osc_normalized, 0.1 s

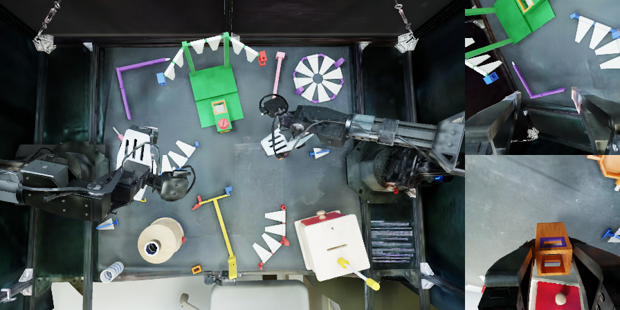R 59 -161 76, -21 0 -98, 41 -91 -9, 32. L 62 174 254, 50 -16 -85, -81 26 -52, 58. Camera -20 6 857, 9 -2 -100, -1 -100 2

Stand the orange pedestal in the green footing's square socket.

[-0.029, 0.019, 0.014, 0.007, 0.049, -0.012, 1.00, 0.000, -0.022, 0.000, 0.021, -0.045, -0.015, -0.86]
